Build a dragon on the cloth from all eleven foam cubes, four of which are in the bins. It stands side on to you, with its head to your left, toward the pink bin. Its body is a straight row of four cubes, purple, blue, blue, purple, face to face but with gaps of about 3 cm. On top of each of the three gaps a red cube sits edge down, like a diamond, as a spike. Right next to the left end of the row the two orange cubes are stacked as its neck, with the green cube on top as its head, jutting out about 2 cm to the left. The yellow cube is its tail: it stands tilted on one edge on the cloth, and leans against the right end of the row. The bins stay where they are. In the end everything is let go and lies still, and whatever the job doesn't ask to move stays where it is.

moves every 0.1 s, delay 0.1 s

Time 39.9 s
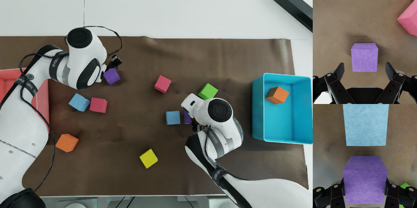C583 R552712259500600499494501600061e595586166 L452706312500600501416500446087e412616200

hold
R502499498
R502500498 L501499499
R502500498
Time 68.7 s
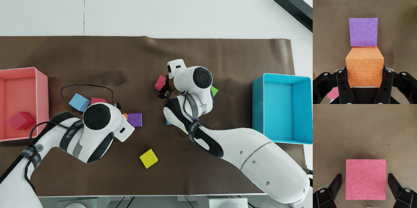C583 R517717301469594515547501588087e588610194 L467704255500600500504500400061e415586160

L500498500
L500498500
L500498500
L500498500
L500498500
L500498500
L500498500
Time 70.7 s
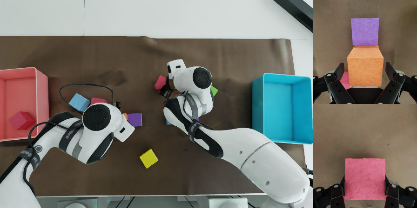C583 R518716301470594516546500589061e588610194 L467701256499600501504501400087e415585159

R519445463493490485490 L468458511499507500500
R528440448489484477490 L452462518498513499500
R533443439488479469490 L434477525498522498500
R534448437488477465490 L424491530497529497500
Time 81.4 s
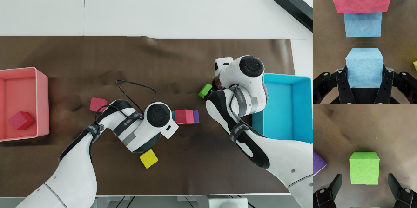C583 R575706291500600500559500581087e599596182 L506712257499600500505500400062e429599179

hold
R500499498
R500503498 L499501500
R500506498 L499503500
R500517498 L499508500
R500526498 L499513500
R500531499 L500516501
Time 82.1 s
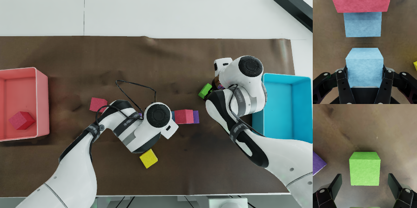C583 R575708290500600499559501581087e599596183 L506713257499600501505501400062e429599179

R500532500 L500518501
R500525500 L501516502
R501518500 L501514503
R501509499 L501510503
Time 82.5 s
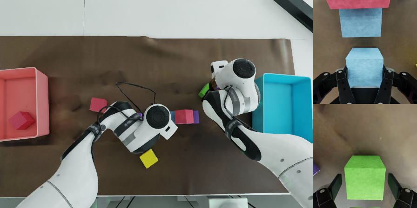C583 R575717291500600497559502581087e599599187 L506716256499600501505501400062e430599180

R501503499 L501507503
L501505503
L501504503
L501504503
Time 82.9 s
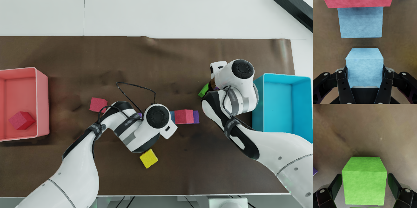C583 R575718291500600498559502581087e598600187 L506717256499600501505501400062e430600180

R501501498 L501504503
R502500496 L501504502
R502499496 L502502502
R502498496 L502501502
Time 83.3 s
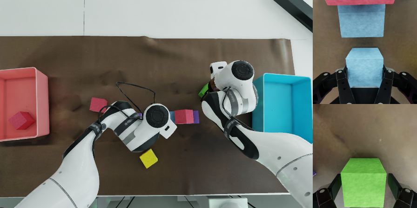C583 R575719291499600499559501581087e598600187 L506718257499600500505500400062e430600181

R502497497 L502499502
R501497498 L502500501
R501497499
hold
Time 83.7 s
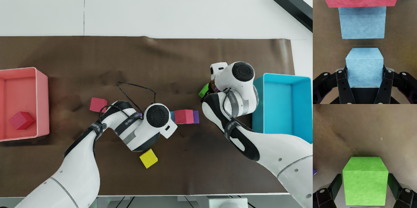C583 R575718290499600499559501581087e599599187 L506718257499600501505501400062e430601181

hold
hold
hold
hold
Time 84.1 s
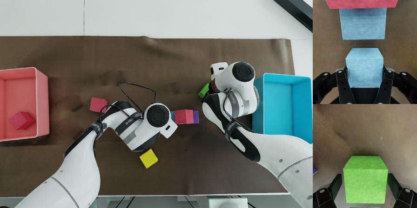C583 R575718290500600500559501581087e599599186 L506719257499600501505501400062e430601181

R500501501500500499460 L499499499500500500526
R500501501500500499460 L499499499500500500526
R499501501500501500460 L499499499500500500526
R499501500500501500460 L499499499500500500522
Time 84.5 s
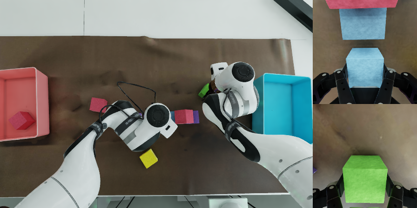C583 R575718290500600500558500581066e599599186 L506719257499600501505501400072e430601181

R498501500500500500460 L499499499500500500508
R498501500500500500460
R499501500500500500460
hold
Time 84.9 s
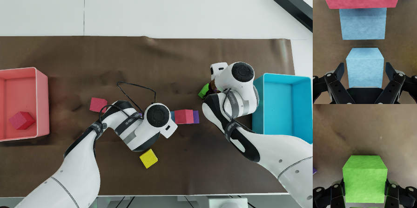C583 R575718290500600500559500581061e599599186 L506719257499600501505501400087e430601181

R500495501 L499492499
R500490501 L499485499
R500475500 L493467499
R500460500 L487450498
R496442498 L465440496499499501500
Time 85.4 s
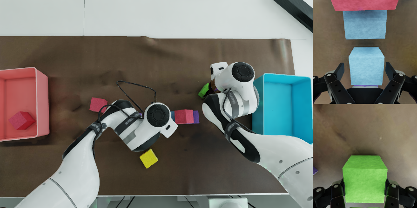C583 R575716290500600500559500581061e599598185 L506715258499600502505502400087e429600180

R492430496 L445436494498498501500
R478425492499498500490 L425444490497496501500
R466426488499497501490 L412456486496495501500
R450436483499494501490 L405469483496493502500
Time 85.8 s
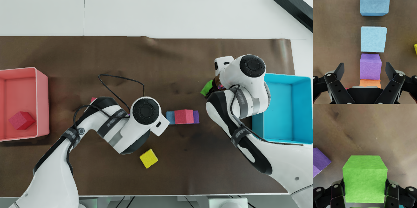C583 R572698290501600501558498581061e598593179 L491698261495600503509503400087e423592171

R440444480498492501490 L403477482496492502500
R432456478498489501490 L404483481496490503500
R429463478498487501490 L406486481496489503500
R427471478498485500490 L407489482496488503500
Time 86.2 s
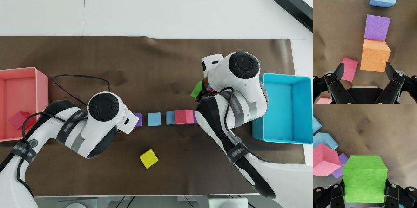C583 R554682284500600501551499586061e596590173 L461691261489599500520503402087e416586160

R427475478499484500490 L409490483496487503500
R427479479499483500490 L409491484496486503500
R426483480499482500490 L408492485496486504500
R425487482498481499490 L407492486496487505500
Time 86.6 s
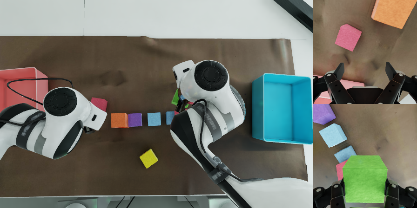C583 R532675275500600502537499593061e591590171 L433688259484599495536501407087e411583154

R423491483498481499490 L406492488496488506500
R422495485498481500490 L406493489496488506500
R421497485498481500490 L407494489495488506500
R421499485497481500490 L407497490495489505500
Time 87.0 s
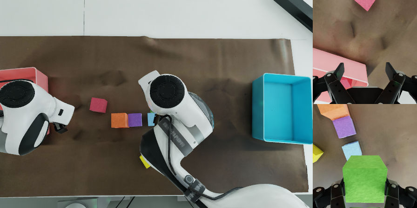C583 R509673267501600502520498598061e584593173 L403686257478597489550501414087e407582152

R421499485497482500490 L408499492495490504500
R420500486497484501490 L409505495495492503500
R421501487498485501490 L409512498495493503500
R427506489498488501490 L417524500495495502500
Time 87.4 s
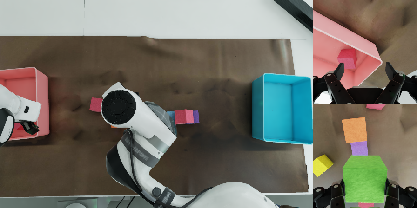C583 R486673259501600502504498600061e574601177 L374686254474595483561502421087e403583153

R433510490497491501490 L424534503496496501500
R448515495497494501490 L444541506
R461518499497496501490 L459544507
R476517503498498501490 L477538507
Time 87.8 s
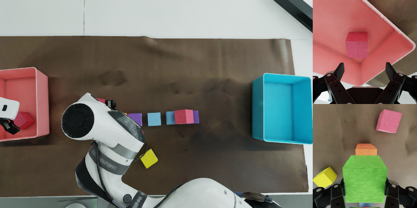C583 R467676254501600502495498600061e562611180 L352694252473594477567501426087e399585160

R487515505 L488530507
R494507505 L494517506500503499500
R497501505 L496507505
R497497504 L497502504
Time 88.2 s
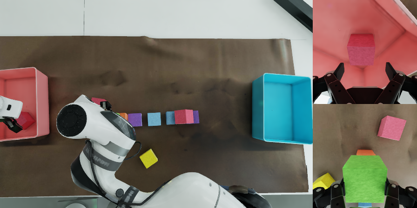C583 R463682254502600501493499600061e558617181 L349703253474593476567500426087e397587166

R498496504 L497500504
R498497503 L497500503
R499498502 L497501502
L497501501
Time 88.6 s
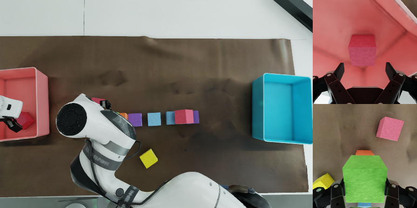C583 R462681255501600502494498600061e558618182 L348703254473594477566500425087e397588166

hold
hold
hold
L502501501
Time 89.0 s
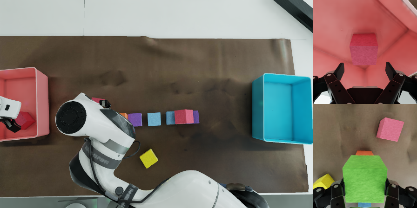C583 R462681255501600501494499600061e557619182 L347703254474594477565500424087e396588166

L502501501
L502501501
hold
hold
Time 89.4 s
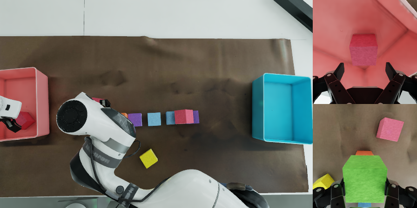C583 R462681255500600500494500600061e557620182 L348703254474594477565500424087e396588166

hold
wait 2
R501501500 L500503500
R501503500 L500507500
R501508500 L501518500
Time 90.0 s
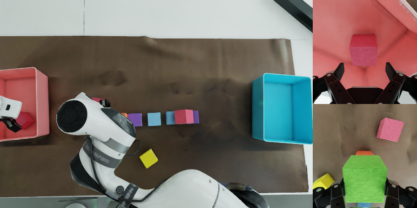C583 R462681255500600500493500600061e557620182 L348704254474594477565500424087e396588167

R501514499 L501527500
R501517499 L501531499
R500519500 L501532497
R499516501 L501525496
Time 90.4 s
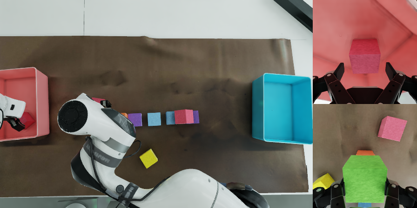C583 R462683254501600499493501600061e557620182 L348710255474594478564499423087e395589169

R499513502 L501517496
R499509502 L500508496
R499506502 L500502495
R498505502 L500499495
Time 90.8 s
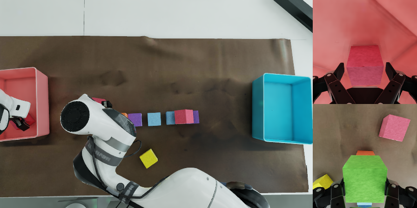C583 R463686254502600499493501600061e558620183 L348716255475594477564498423087e394591173

R498504502 L500499495
R498504502 L500499495
R499504501 L500499495
R501502501 L500499495
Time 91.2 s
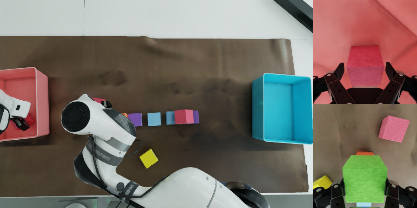C583 R462687255501600500493500600061e558620183 L348716255475594477565499424087e394591173

L501498496
R502499499 L501497497
R502499499 L501497497
R502499499 L501497498
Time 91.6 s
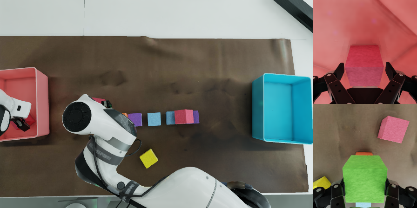C583 R462687255500600500493500600061e558619183 L348717255474594477565500424087e395591172

L501498499
hold
hold
hold
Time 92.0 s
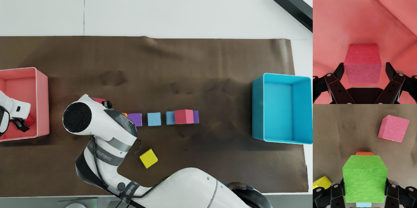C583 R462687255501600500493500600061e558619183 L348716254474594477565500424087e395590171

hold
R499500500500500500526 L500501501500500500460
R499499500500500500526 L500501501500500500460
R499499500500500500526 L500500501500500500460
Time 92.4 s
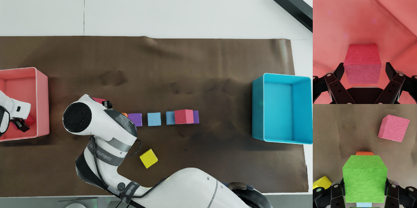C583 R462687255501600500493500600064e558618183 L348716254474594478565500424079e395590171

R499499500500500500521 L500500500500500500460
R499499500500500500508 L499500500499500500460
L499500500499500500460
L499500500499500500460
